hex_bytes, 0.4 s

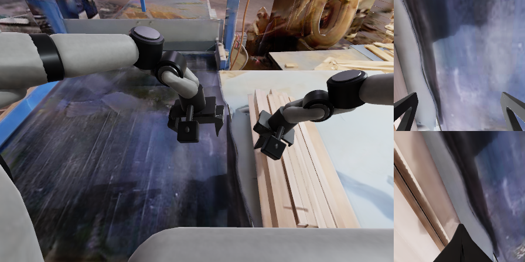R 177 432 367, -36 93 6, -84 -36 41, 0. L 10 374 362, 18 98 -2, -98 18 11, 89. Base. Camera 504, 0 71 70, 100 0 0

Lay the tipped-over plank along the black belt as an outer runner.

8BC94C81F85C83F816FFF800800800800800800032800800800
